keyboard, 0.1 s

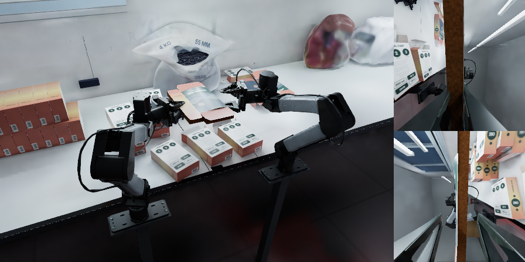R 108 544 990, -99 1 -10, 1 100 -1, 62. L -57 547 934, 76 3 64, 0 -100 4, 17. Camera 819, 0 58 81, 100 0 0

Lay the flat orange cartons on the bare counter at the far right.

R> a14 f3 s4 q1 x9 L> x17
